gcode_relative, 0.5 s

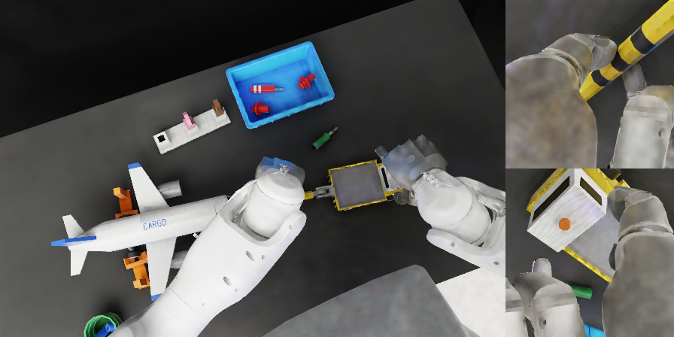R 326 -265 83, -2 -21 -98, -99 11 0, 67, tips -52 -60 199, -48 -139 198, -19 -80 96, 0 -82 92, 20 -87 81. L 357 -59 34, -30 6 -95, 91 -28 -30, 11, tips -39 90 191, -38 110 193, -17 78 100, 1 80 93, 21 83 84. Camera 256 60 998, 19 -7 -98, -35 -94 0

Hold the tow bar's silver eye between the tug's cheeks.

T1 G91 G1 X11.2 Y9.0 Z10.1 A1.9 B-0.1 C1.0 S69.6
T2 G91 G1 X0.0 Y0.0 Z0.0 A0.0 B0.0 C0.0 S4.8
